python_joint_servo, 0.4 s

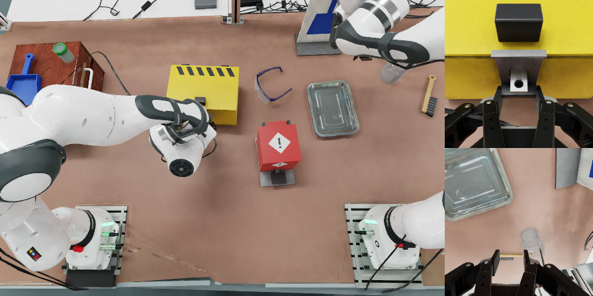R joints 12 14 4 -110 -33 112 -41, 577 -484 234, 1 -50 -86, 96 -24 15, 42. L joints -45 20 -8 -136 106 144 -145, 402 127 83, 74 -7 -67, -9 -100 0, 45. Camera -39 5 1038, 32 4 -95, -1 -100 -5
right.servo_j([0.217, 0.245, 0.073, -1.928, -0.578, 1.960, -0.719])
right.gripper.move(0.042)
left.servo_j([-0.778, 0.342, -0.139, -2.369, 1.848, 2.518, -2.537])
left.gripper.move(0.045)

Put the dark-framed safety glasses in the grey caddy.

right.servo_j([0.245, 0.246, 0.100, -1.886, -0.422, 1.934, -0.528])
left.servo_j([-0.780, 0.341, -0.139, -2.370, 1.844, 2.514, -2.534])
left.gripper.move(0.005)
